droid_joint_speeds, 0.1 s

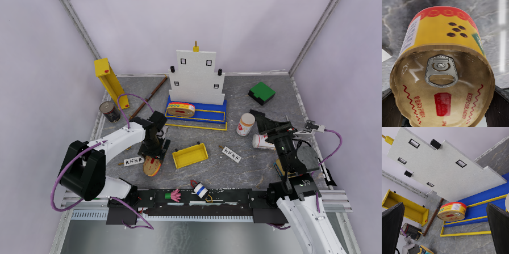R joints 11 15 16 6 2 53, 247 -234 270, 98 15 12, 19 -59 -79, 83. L joints -27 84 48 -54 0 -12, 168 214 57, 0 0 -100, -25 -97 0, 70. Camera -108 16 857, 49 3 -87, 1 -100 -3

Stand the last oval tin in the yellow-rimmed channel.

[0.38, 0.21, 0.04, 0.29, 0.47, -0.20, 0.16, 0.06, -0.10, 0.21, -0.11, 0.32, -0.19, 0.66]
